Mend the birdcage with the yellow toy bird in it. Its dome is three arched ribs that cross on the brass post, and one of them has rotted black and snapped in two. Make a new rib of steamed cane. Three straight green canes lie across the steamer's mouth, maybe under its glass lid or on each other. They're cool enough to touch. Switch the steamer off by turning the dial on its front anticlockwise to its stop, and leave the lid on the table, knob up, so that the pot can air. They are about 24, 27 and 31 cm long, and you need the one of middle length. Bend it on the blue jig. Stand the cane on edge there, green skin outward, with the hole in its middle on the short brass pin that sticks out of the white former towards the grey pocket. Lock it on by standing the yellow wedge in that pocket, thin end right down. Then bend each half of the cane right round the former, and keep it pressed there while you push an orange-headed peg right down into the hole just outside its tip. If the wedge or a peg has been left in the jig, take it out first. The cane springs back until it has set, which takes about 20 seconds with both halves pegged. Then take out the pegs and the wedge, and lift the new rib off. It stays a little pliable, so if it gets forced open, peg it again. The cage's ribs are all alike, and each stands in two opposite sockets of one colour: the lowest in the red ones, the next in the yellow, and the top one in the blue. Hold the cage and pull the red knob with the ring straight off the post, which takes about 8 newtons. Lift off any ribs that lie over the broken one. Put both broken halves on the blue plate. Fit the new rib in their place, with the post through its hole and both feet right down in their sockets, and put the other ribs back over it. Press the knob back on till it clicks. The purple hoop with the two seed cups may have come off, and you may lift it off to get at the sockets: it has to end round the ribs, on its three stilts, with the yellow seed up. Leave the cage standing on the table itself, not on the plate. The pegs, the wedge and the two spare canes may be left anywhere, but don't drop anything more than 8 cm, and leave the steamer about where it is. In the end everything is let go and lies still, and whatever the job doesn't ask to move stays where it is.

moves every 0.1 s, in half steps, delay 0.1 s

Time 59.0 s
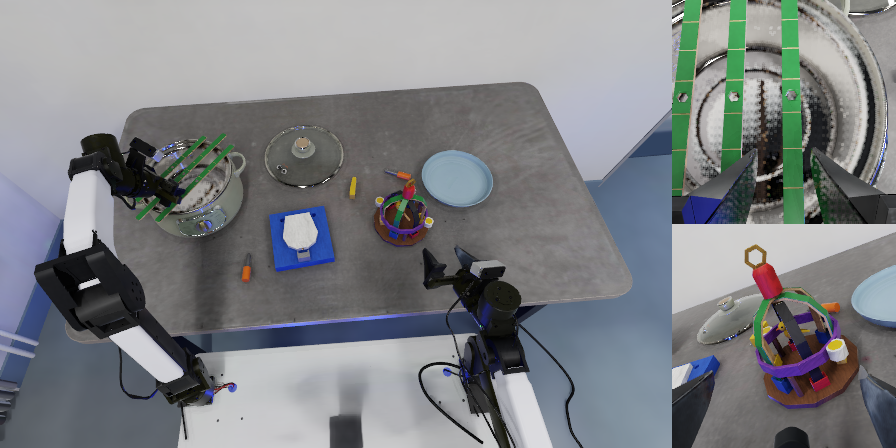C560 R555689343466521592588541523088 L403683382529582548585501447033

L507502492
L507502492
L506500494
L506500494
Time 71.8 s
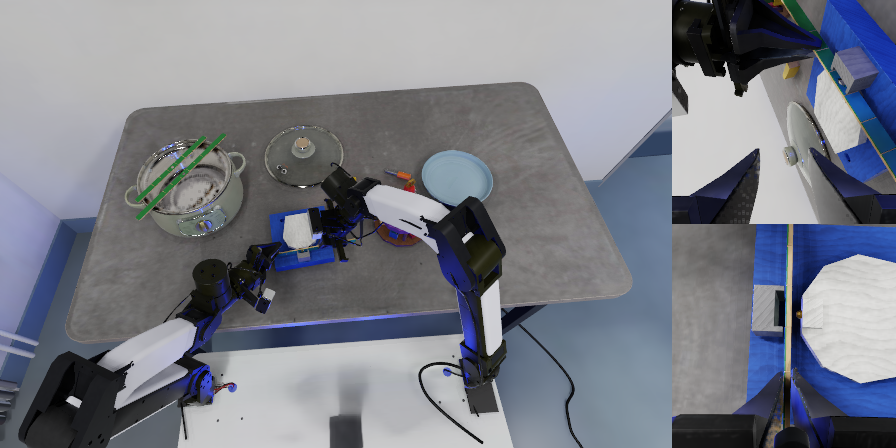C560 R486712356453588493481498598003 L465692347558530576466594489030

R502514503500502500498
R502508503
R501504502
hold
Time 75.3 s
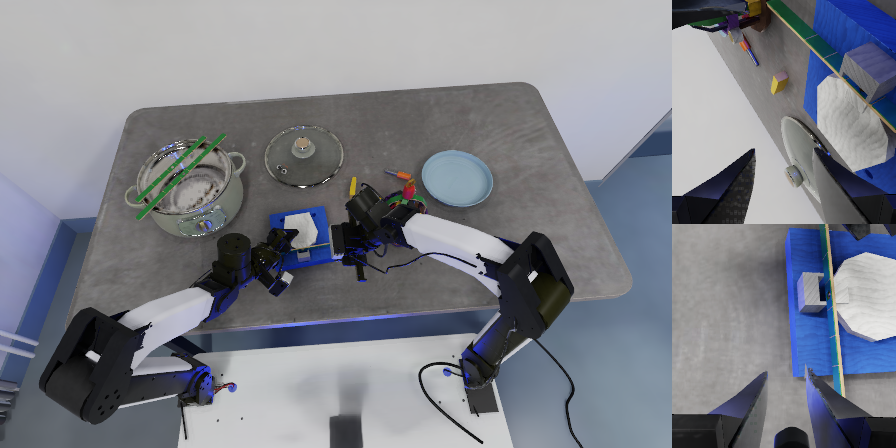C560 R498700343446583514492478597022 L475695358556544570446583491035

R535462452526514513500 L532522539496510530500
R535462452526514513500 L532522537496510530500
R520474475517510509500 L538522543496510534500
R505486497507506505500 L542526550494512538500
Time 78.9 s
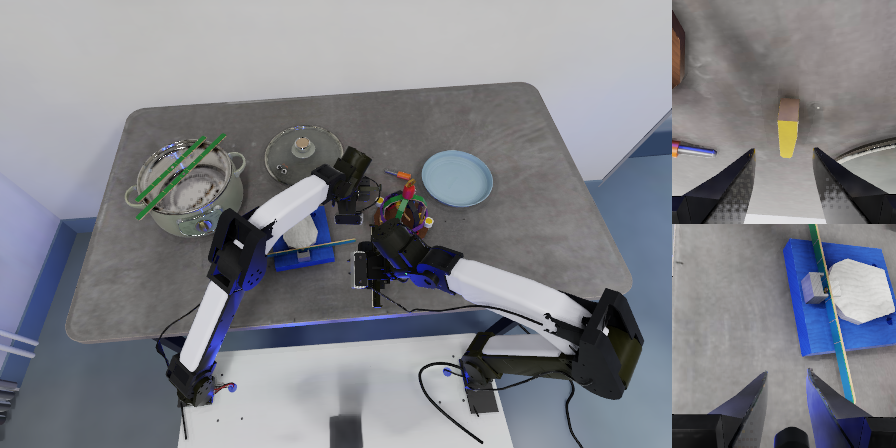C560 R504694334442575531502463593022 L509709397515584552401511511035

L496518498
L496518498
L497516499
L497516499
L496518498
L496518498
L496518498
L497516499
L497516499
L497516499
L497516499
L497516499
L497516499
L497516499
L497516499
L497534511498498504500
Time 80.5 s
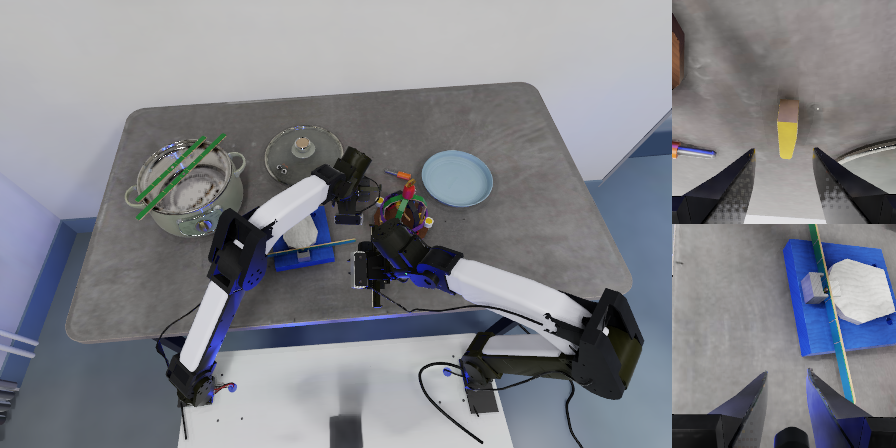C560 R504694334442575531502463593022 L509710397515584552401511511035

L498548524
L499556531498496501500
L500552532
L503530521
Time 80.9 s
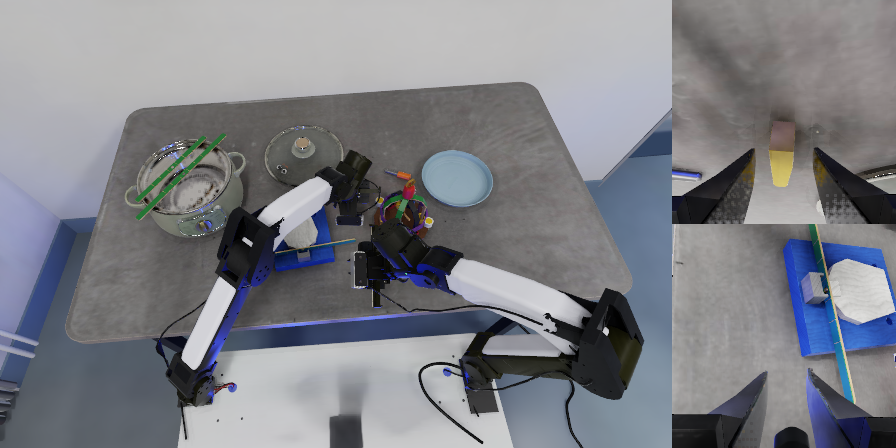C560 R504694334442575531502463593022 L509719402513585551401510509035

L502512508
hold
hold
L500504500500498500465
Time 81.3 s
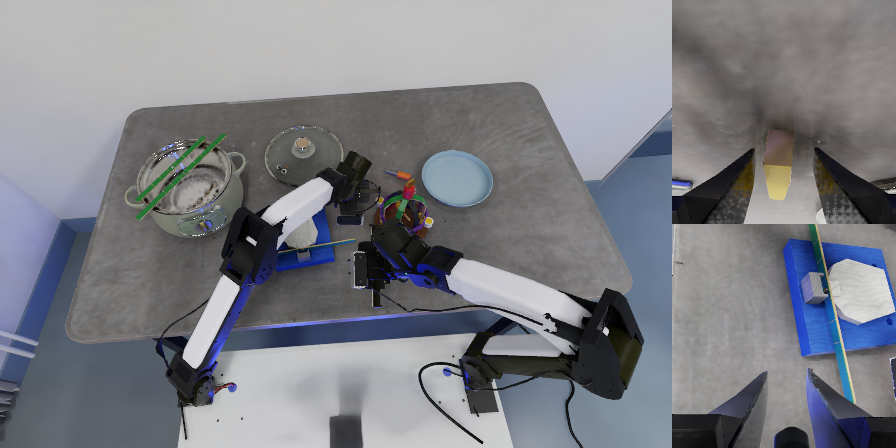C560 R504694334442575531502463593022 L509720403513585551401510509035

L500504500500498500465
L500502500500498500479
L500504500500500500487
L500504500500500500487
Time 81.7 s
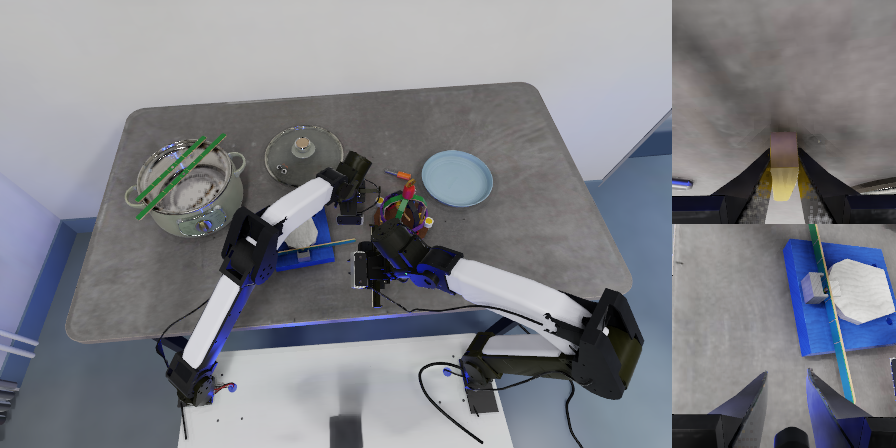C560 R504694334442575531502463593022 L509720403513585552401510509014

L502504499500500500487
L495478499
L487452498
L477430481495502491490
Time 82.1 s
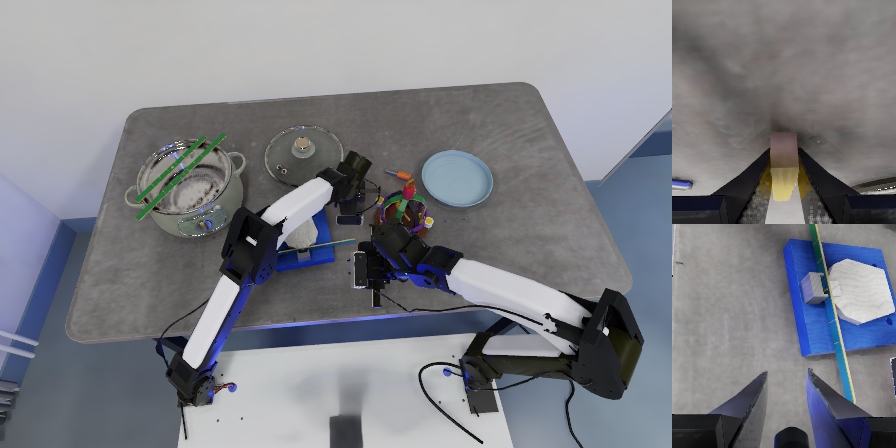C560 R504694334442575531502463593022 L508719402512585551401509509014

L470418467494502481490
L465426446489504472490
L465438435487506466490
L467450434485508462490
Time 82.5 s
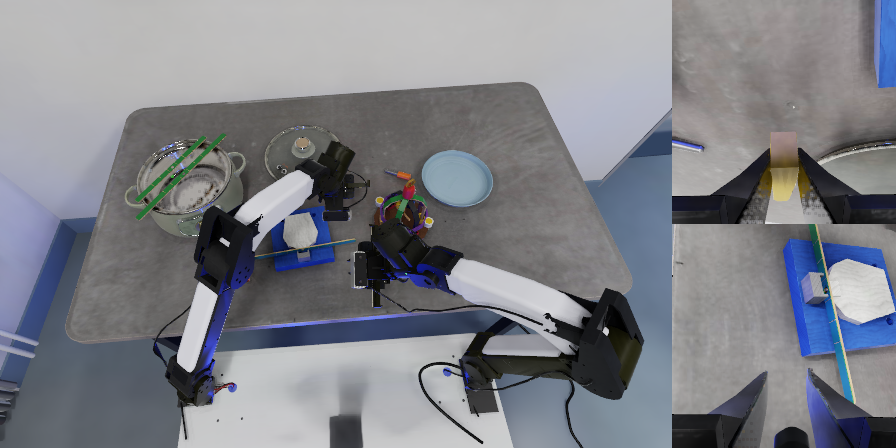C560 R504694334442575531502463593022 L501706393525586544403523511014

L471458441487506461490
L482470460491504473490
L484472456491504473490
L477472444488506467490
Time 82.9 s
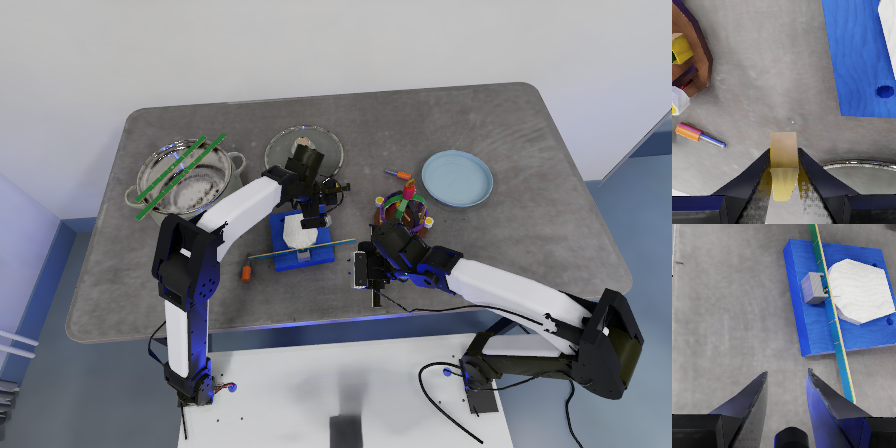C560 R504694334442575531502463593022 L495700383542583537409540511014

L481474458490504474490
L496478484477470472490
L506488494461440467490
L505492497446420462490
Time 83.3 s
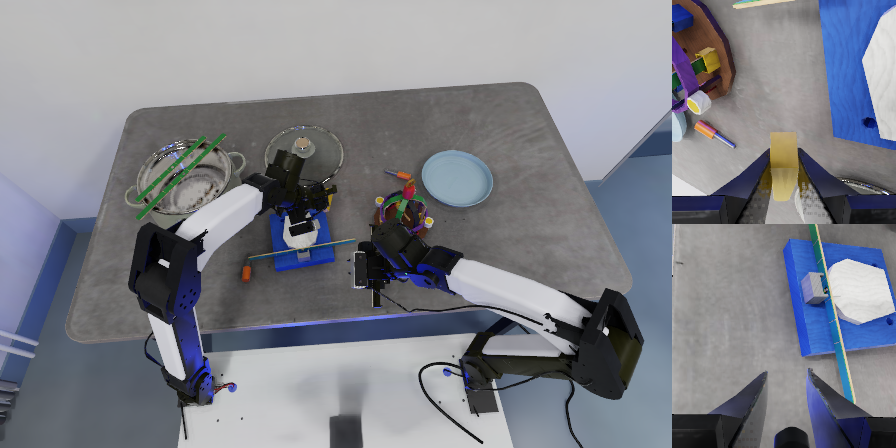C560 R504694334442575531502463593022 L492698378550580533417556491014

L505490497444414458490
L505490497442414459490
L505490497442414459490
L506490499442414459490
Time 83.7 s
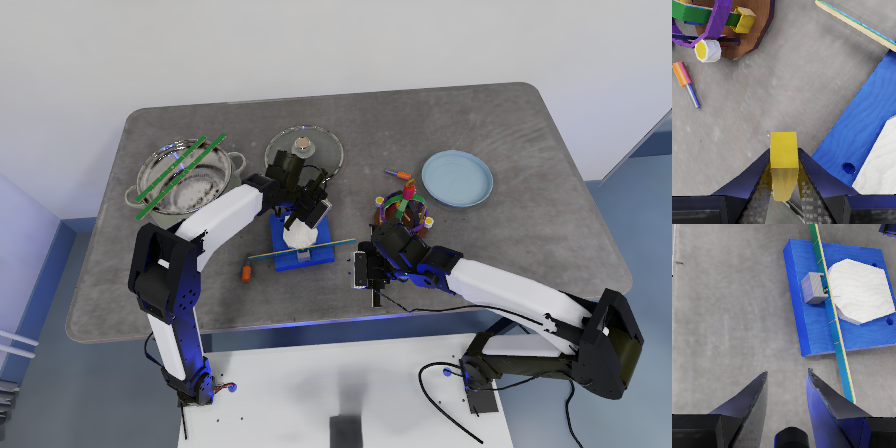C560 R504694334442575531502463593022 L491698378551580533451558435014

L505492497441412457490
L505492497441412457490
L505494497441414457490
L492482474455448461490
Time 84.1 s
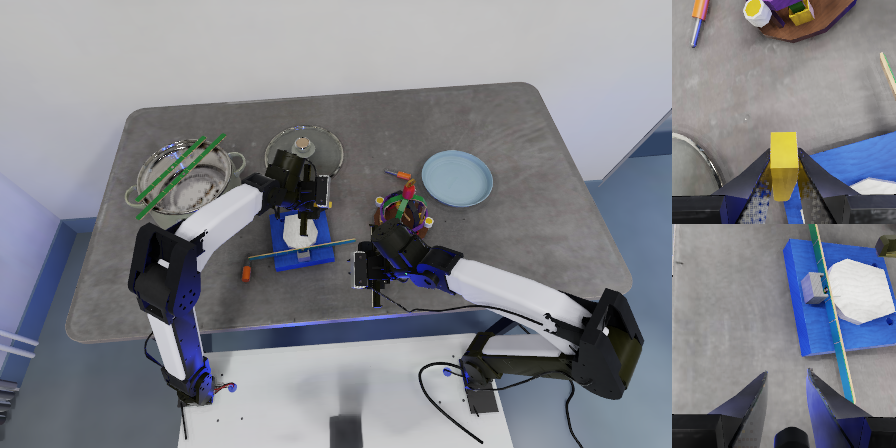C560 R504694334442575531502463593022 L491698378551579533507534406014

L479474450471480461490
L481472463487496473490
L485470462491502473490
L479472447491506468490
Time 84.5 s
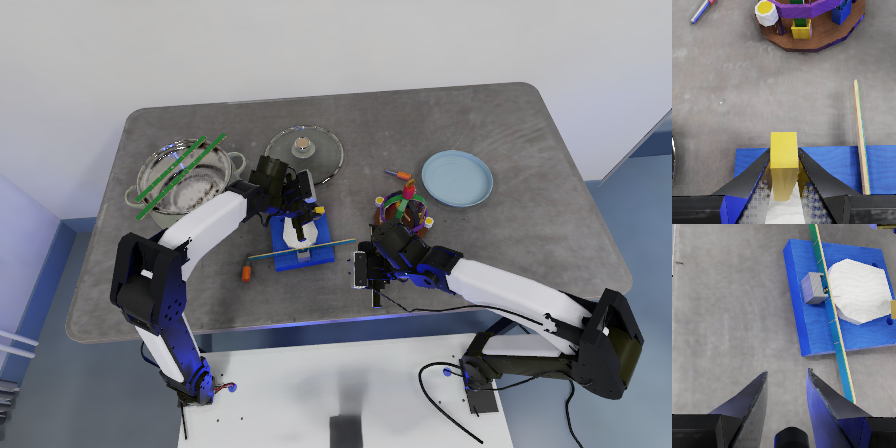C560 R504694334442575531502463593022 L486696370561574526520518404014

L483474462492506474490
L485478465494506473490
L484484456491506473490
L483484459492504474490
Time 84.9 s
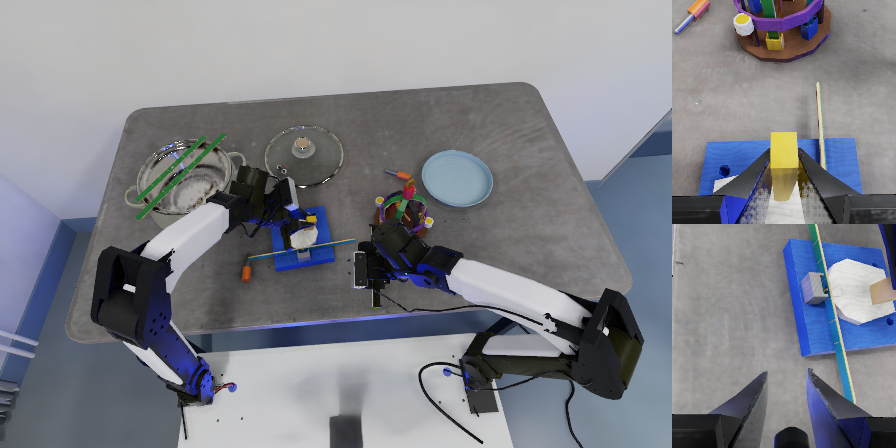C560 R504694334442575531502463593022 L481695362573566519520507402014

L488486467497506479490
L490492474498504480490
L491496475497504483490
L494492481500504484490
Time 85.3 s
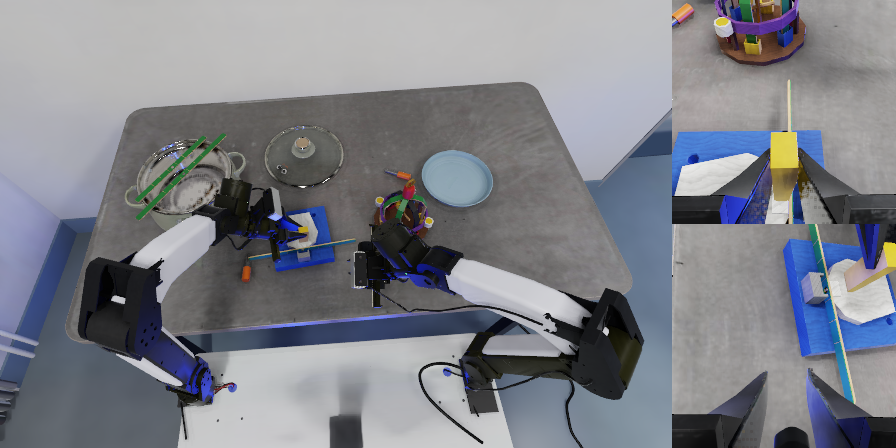C560 R504694334442575531502463593022 L478696356579559516519500402014

L496490484502504487490
L499494489501504490490
L501498495502504492490
L501502497503502494490
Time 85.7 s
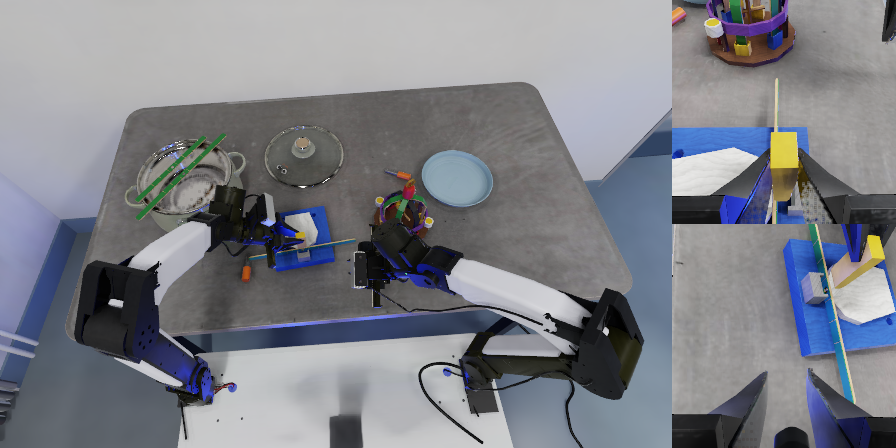C560 R504694334442575531502463593022 L477697354582555514518498402014

L501506497501502495490
L501504497
hold
L503492498
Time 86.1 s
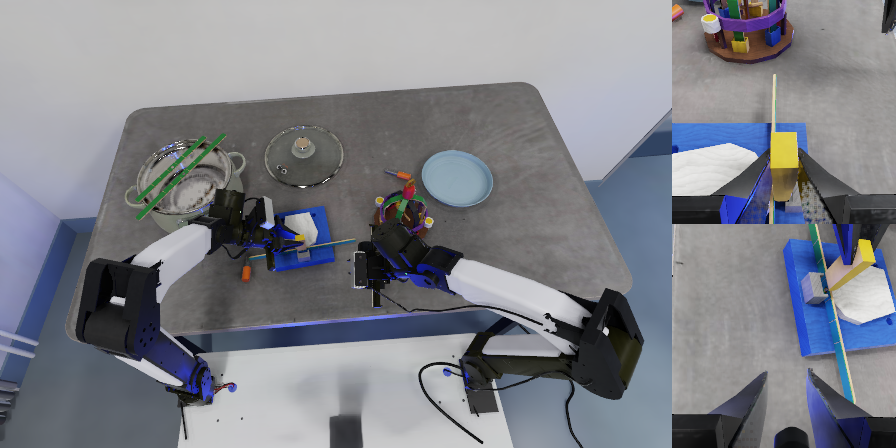C560 R504694334442575531502463593022 L477699353582555514518498402014

L503492498
L502492499
L502492499
L504492500
L504492500
L504492500
L503492498
L503492498
L502492499
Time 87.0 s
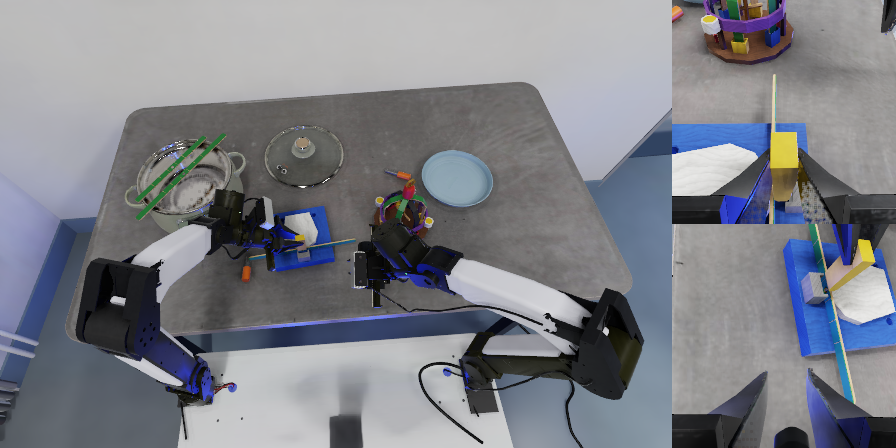C560 R504694334442575531502463593022 L477699353583554514518498402014

L502494499
L502494499
L502494499
L502494499
L502494499
L502494499
L500496500
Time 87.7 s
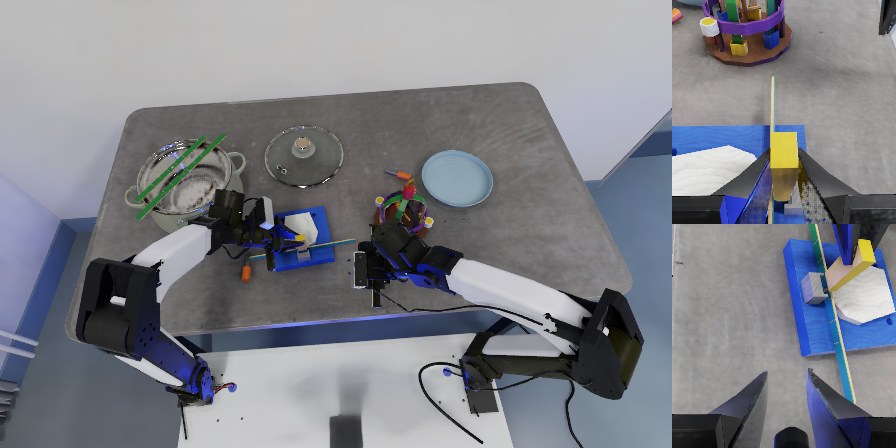C560 R504694334442575531502463593022 L477698353583554513517498402014

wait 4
L498500501
L498502501
L500504500
L500508500
L500512500
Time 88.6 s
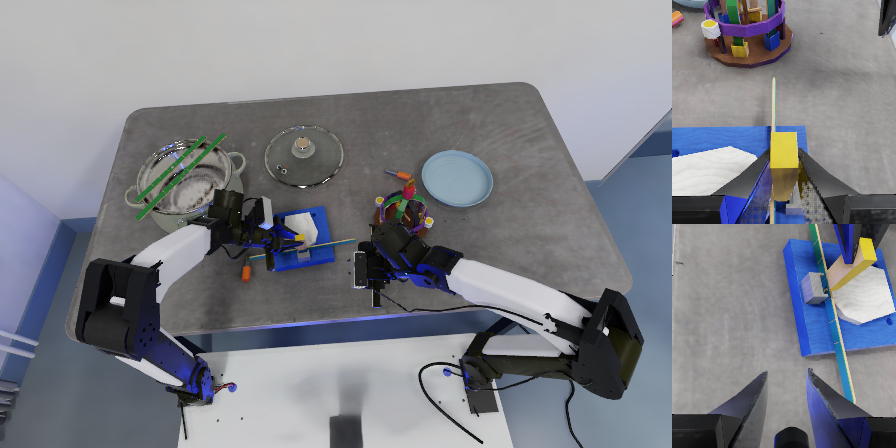C560 R504694334442575531502463593022 L477698353583553514517499401014

L504514495
L506514490497502499490
L503514494
L500516500498498501490
